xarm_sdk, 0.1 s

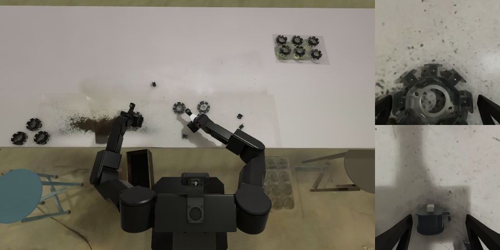R 474 -21 22, 21 20 -96, 70 -71 0, 62. L 515 363 24, 48 -16 -87, -30 -95 1, 98. Camera 56 29 1194, 33 0 -94, 0 -100 1
right.set_servo_cartesian([474.3, -21.2, 22.2, 179.7, -17.1, 44.8])
right.set_gripper_position(531)
left.set_servo_cartesian([515.0, 362.6, 23.9, 179.4, -30.0, -17.1])
left.set_gripper_position(835)

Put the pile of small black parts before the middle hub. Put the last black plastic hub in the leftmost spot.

right.set_servo_cartesian([470.5, -15.6, 18.5, 180.1, -17.1, 45.6])
right.set_gripper_position(538)
left.set_servo_cartesian([516.0, 361.6, 21.8, 179.2, -30.0, -17.1])
left.set_gripper_position(850)
